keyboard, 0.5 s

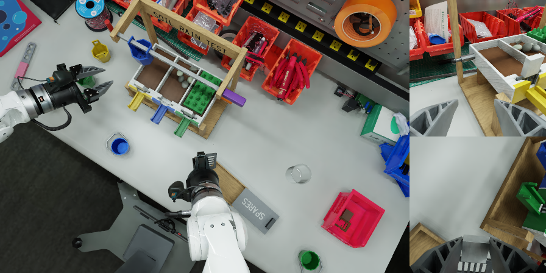R -9 797 66, -13 85 52, -5 -53 85, 26. L -277 777 305, 76 43 49, 55 0 -84, 37. Camera 921, 0 98 18, 100 0 0

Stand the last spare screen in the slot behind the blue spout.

R> a44 r42 w44 i12 e24 j17 x14
